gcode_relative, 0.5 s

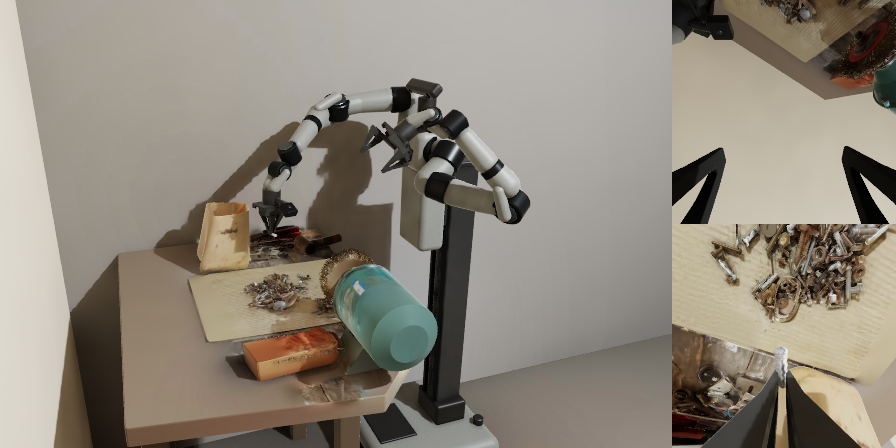R 518 16 156, 6 3 -100, 93 36 7, 6. L 279 255 419, 79 -1 -61, -32 84 -44, 89. Camera 918 1698 806, -32 -88 -34, -94 34 0

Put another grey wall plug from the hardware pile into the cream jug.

T1 G91 G1 X40.7 Y-64.0 Z60.3 A2.5 B-3.5 C-2.9 S0.0
